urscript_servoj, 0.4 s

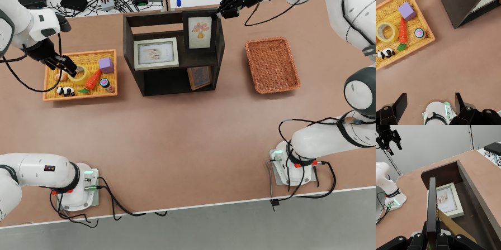R joints 6 -5 8 -115 66 106 -84, 487 -173 450, -9 87 -48, 95 -7 -31, 14. L joints -9 -41 -14 -125 -9 86 8, 292 363 475, 1 -1 -100, -46 -89 0, 75. Camera -145 -13 1113, 30 -2 -95, -11 -99 -1
servoj([0.1134, -0.0859, 0.1318, -2.0068, 1.1558, 1.8554, -1.4730]) # right
rq_move(214) # right
servoj([-0.1642, -0.7091, -0.2387, -2.1780, -0.1500, 1.4999, 0.1325]) # left
rq_move(42) # left

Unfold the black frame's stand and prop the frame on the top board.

servoj([0.1188, -0.0115, 0.1369, -1.9711, 1.1628, 1.8501, -1.4882]) # right
rq_move(255) # right
servoj([-0.1631, -0.6998, -0.2392, -2.1728, -0.1502, 1.5000, 0.1382]) # left
